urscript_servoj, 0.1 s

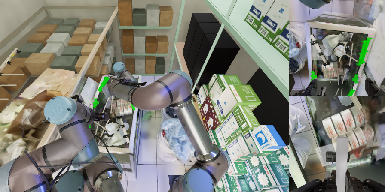R joints -51 -138 -72 -49 75 55, 748 89 24, 31 -9 -95, 29 96 0, 19. L joints -59 -27 -132 -86 77 27, 261 191 311, 47 1 -88, -2 100 0, 88. Camera -110 -31 894, 66 -2 -75, -2 -100 1
servoj([-0.8829, -2.4113, -1.2618, -0.8570, 1.3115, 0.9673]) # right
rq_move(200) # right
servoj([-1.0327, -0.4703, -2.3091, -1.5019, 1.3427, 0.4792]) # left
rq_move(0) # left

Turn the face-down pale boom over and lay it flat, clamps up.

servoj([-0.8873, -2.3905, -1.2527, -0.8939, 1.3171, 0.9637]) # right
rq_move(255) # right
